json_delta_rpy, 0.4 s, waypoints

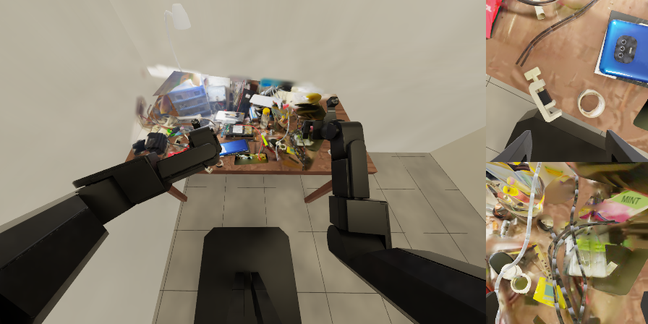R 615 -273 190, 72 0 -69, 1 -100 1, 99. L 535 172 134, 32 15 -94, 44 -90 0, 51. Base. Camera 216 27 607, 50 0 -87, 0 -100 0

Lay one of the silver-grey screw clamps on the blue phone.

{"right": {"position": {"x": -0.8, "y": -1.2, "z": -2.9}, "rotation": {"roll": -0.2, "pitch": 0.2, "yaw": -0.3}}, "left": {"position": {"x": -11.8, "y": 3.4, "z": -24.2}, "rotation": {"roll": 0.0, "pitch": 0.7, "yaw": 6.3}, "grip": 0.50}}
